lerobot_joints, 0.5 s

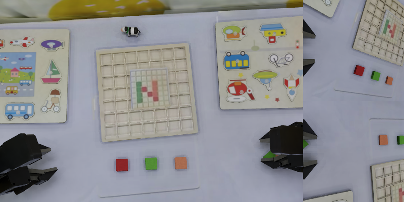R joints 28 -14 -15 -123 43 0 93, 227 -248 46, 3 45 -89, 100 -5 1, 34. L joints 39 24 8 -138 -35 30 -76, 219 220 71, 17 -48 -86, -94 -34 0, 35. Camera 158 5 837, 23 -1 -97, -4 -100 0
{"right_j1.pos": 27.8, "right_j2.pos": -14.2, "right_j3.pos": -14.6, "right_j4.pos": -122.6, "right_j5.pos": 43.3, "right_j6.pos": 0.4, "right_j7.pos": 92.6, "right_grip.pos": 32, "left_j1.pos": 38.5, "left_j2.pos": 24.3, "left_j3.pos": 7.8, "left_j4.pos": -138.2, "left_j5.pos": -34.7, "left_j6.pos": 30.3, "left_j7.pos": -76.0, "left_grip.pos": 33}

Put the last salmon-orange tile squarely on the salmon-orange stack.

{"right_j1.pos": 29.8, "right_j2.pos": -12.0, "right_j3.pos": -26.0, "right_j4.pos": -119.9, "right_j5.pos": 40.6, "right_j6.pos": -8.3, "right_j7.pos": 96.0, "right_grip.pos": 33, "left_j1.pos": 38.5, "left_j2.pos": 24.3, "left_j3.pos": 7.8, "left_j4.pos": -138.2, "left_j5.pos": -34.7, "left_j6.pos": 30.3, "left_j7.pos": -76.0, "left_grip.pos": 33}
